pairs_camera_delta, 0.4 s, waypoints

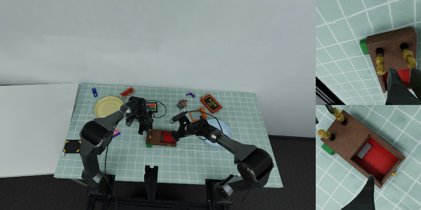R 111 145 980, -29 24 93, 83 -43 37, 72. L -48 134 1002, 21 65 73, 38 -74 55, 22. Camera 1025, 3 -53 -85

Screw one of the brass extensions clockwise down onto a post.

R: position x=-2 y=+14 z=+14 rotation rx=-12.6 ry=+5.0 rz=+21.8 grip=+5 | L: position x=+7 y=-13 z=+5 rotation rx=+8.5 ry=-9.5 rz=+7.6 grip=+3
